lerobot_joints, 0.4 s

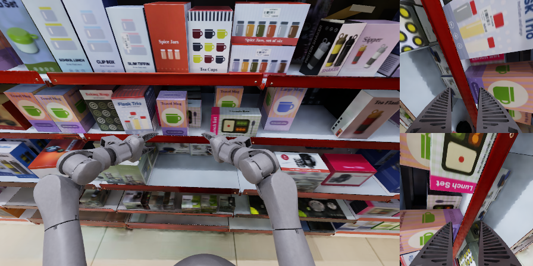R joints -62 8 -8 -120 85 -26 -48, 599 0 71, 78 40 -48, -40 -28 -87, 59. L joints 56 0 -28 -114 -106 52 51, 605 242 70, 81 -33 -49, 40 -30 87, 59. Camera 69 27 585, 75 0 -66, 0 -100 0
{"right_j1.pos": -61.8, "right_j2.pos": 8.0, "right_j3.pos": -7.8, "right_j4.pos": -119.6, "right_j5.pos": 85.2, "right_j6.pos": -25.8, "right_j7.pos": -47.6, "right_grip.pos": 49, "left_j1.pos": 56.0, "left_j2.pos": 0.0, "left_j3.pos": -27.8, "left_j4.pos": -113.9, "left_j5.pos": -106.1, "left_j6.pos": 51.7, "left_j7.pos": 50.9, "left_grip.pos": 49}

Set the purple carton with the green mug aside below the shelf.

{"right_j1.pos": -60.9, "right_j2.pos": 8.2, "right_j3.pos": -11.3, "right_j4.pos": -119.4, "right_j5.pos": 86.3, "right_j6.pos": -19.2, "right_j7.pos": -47.0, "right_grip.pos": 49, "left_j1.pos": 55.8, "left_j2.pos": 0.8, "left_j3.pos": -26.8, "left_j4.pos": -114.7, "left_j5.pos": -110.5, "left_j6.pos": 46.2, "left_j7.pos": 52.3, "left_grip.pos": 50}
